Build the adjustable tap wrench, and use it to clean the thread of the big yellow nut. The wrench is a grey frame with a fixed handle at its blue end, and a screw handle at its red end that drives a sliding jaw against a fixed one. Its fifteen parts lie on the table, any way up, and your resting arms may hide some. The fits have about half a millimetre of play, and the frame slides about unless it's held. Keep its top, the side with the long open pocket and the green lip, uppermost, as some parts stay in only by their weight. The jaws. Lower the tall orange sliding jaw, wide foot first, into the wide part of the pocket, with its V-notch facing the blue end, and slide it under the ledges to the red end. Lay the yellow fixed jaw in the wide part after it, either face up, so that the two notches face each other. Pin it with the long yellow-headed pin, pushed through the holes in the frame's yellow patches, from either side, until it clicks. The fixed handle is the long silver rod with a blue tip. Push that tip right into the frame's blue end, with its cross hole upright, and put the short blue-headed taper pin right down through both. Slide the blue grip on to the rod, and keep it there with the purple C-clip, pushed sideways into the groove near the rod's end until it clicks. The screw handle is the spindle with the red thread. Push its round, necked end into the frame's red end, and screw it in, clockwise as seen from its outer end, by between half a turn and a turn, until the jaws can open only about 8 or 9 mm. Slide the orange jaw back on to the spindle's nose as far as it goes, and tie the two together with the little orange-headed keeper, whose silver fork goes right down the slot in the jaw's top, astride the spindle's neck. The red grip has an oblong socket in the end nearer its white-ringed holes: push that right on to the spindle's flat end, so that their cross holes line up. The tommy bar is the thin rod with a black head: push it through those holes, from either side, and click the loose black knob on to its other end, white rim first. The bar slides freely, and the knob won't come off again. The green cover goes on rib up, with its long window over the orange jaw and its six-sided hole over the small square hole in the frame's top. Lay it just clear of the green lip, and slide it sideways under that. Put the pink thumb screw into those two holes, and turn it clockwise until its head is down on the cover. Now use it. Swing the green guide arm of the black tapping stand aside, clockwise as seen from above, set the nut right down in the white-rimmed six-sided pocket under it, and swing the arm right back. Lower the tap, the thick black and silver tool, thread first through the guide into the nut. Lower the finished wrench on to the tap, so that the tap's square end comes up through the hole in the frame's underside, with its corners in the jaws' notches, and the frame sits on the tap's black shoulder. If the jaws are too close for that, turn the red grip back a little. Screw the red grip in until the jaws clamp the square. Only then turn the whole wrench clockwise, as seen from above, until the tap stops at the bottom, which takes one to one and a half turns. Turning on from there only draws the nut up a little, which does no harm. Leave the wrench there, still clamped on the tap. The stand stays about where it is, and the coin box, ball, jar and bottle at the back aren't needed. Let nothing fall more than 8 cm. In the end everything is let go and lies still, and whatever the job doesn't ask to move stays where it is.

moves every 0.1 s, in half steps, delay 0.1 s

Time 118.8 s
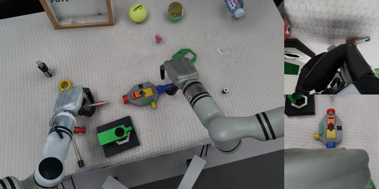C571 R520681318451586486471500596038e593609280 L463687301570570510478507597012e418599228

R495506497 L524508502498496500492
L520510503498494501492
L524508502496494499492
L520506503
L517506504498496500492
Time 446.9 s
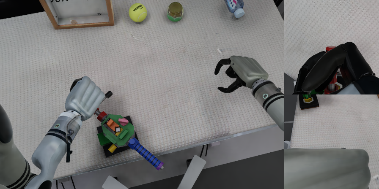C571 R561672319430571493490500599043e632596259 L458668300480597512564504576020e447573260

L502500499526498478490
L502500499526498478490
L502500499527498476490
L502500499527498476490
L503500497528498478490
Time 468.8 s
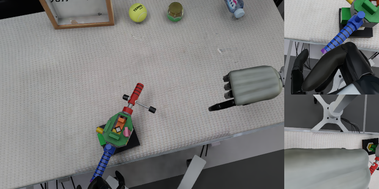C571 R557648292483593468407474475094e621572275 L474665243484586548594498535092e417602223

L482532498501496502500
L474510496500492500500
L464502495501478496500
L456502493503468497500
L460504496506464491500
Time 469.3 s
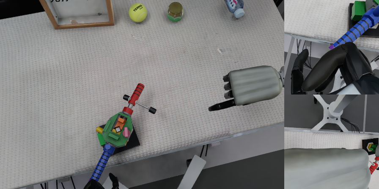C571 R557648292483593468407474475094e621572275 L468671241480586546590498544092e417606217

L465506502509464488500
L460508513512468484500
L455510524515472481500e509518453
L449506541514482485500e500502475
L449504549510492486500
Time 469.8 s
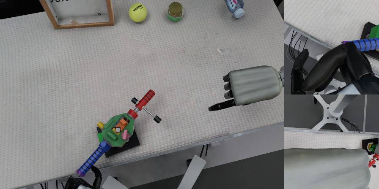C571 R557648292483593468407474475094e621572275 L457673244480586547573481566092e419612205

L457502543506496491500
L465500549498500491500
L469500560487506485500
L472496549490506491500e478456538
L477496544486506490500e480452538
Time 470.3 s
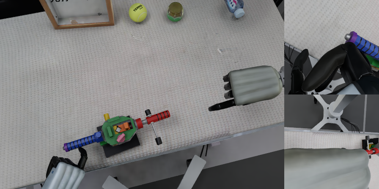C571 R557648292483593468407474475094e621572275 L448674257491589545569473567092e416606211

L485500546478508480500
L484494558478510480500
L489496555476510480500
L495496563476510480500
L499498570478512482500
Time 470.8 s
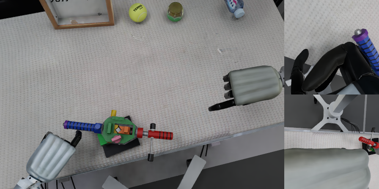C571 R557648292483593468407474475094e621572275 L446674269514596524569473567092e414594224

L508498570478512482500
L515498565478510480500
L519498558478510480500
L521498550478512480500
L530500546477512478500
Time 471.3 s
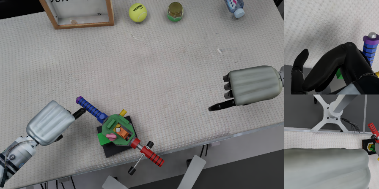C571 R557648292483593468407474475094e621572275 L450674285536593500569474568092e419587237

L536502546477512478500
L547504542485510486500
L558504541490508491500
L550502531492504492500
L551500527497504497500
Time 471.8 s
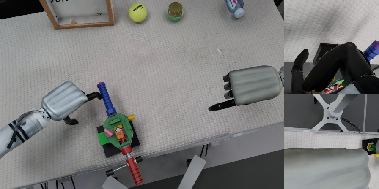C571 R557648292483593468407474475094e621572275 L461674295550585481570474567092e426589245

L561502521
L556498516
L550500508500506498500
L546500505500510498500
L542500504500512500500
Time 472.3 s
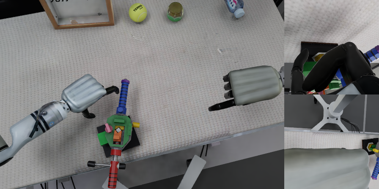C571 R557648292483593468407474475094e621572275 L474675299550584478572474564092e431588250

L534500502500510500500
L524500502500506500500
L521500499500506500500
L519500498500508500500
L519500498500508500500
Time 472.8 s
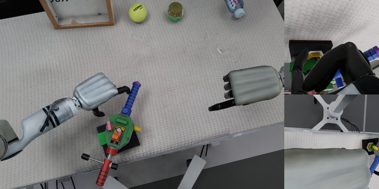C571 R557648292483593468407474475094e621572275 L481675300548584475576474559092e435588252

L515500497500508500500
L516500496500508500500
L515500497500508500500
L511500498
L504502499
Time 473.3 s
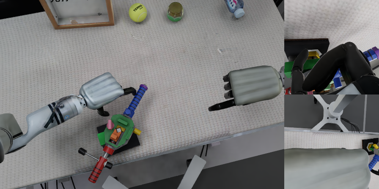C571 R557648292483593468407474475094e621572275 L485675299547584472580474554092e437589253

hold
hold
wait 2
L494476501
L487454501
L467434502
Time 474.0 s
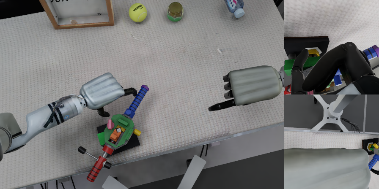C571 R557648292483593468407474475094e621572275 L485672299547583471580474554092e436587254

L451430496
L428434491
L415440485
L414462483
L426476484
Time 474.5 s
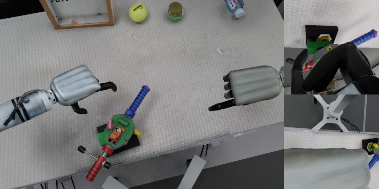C571 R557648292483593468407474475094e621572275 L469656296547583471580474554092e430575251

L436486484
L459490492
L467498492
L467500492
L467506492
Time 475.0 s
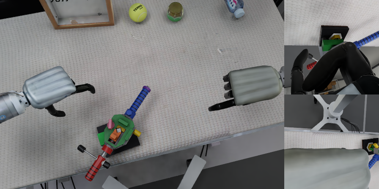C571 R557648292483593468407474475094e621572275 L457654293547584471580474554092e425576246

L475504492
L481502493
L485502494
L484502496
L485502494
